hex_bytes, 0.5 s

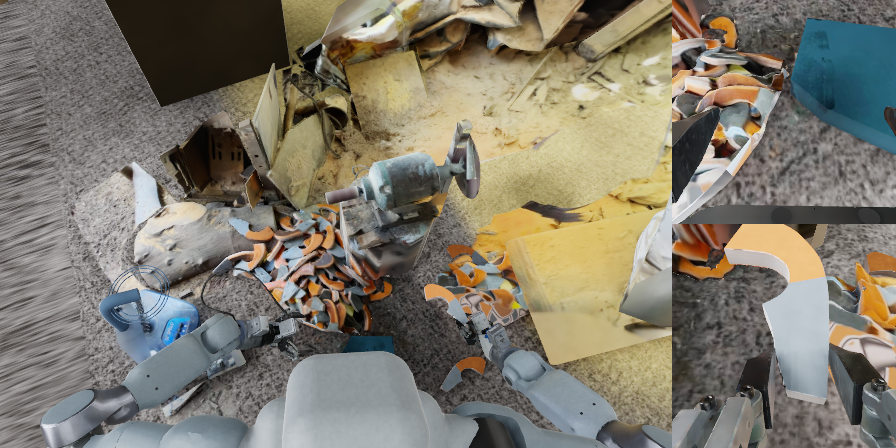R 362 1377 375, -28 71 65, 87 -9 48, 34. L -96 1328 316, 71 68 17, 23 0 -97, 101. Camera 1560, -1 89 45, 100 2 0

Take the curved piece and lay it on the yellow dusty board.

6F5B5C79F63B80CA05FFF800800800800800800002
